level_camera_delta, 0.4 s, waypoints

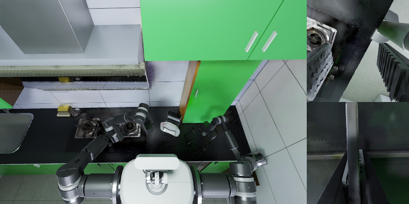R 460 1390 566, 0 100 1, -42 -1 91, 5. L -65 1015 460, -1 100 0, 42 0 -91, 45. Camera 1419, -1 83 56, 100 2 0

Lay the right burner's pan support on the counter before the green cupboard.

R500501500500500500534 L500500500500500500499
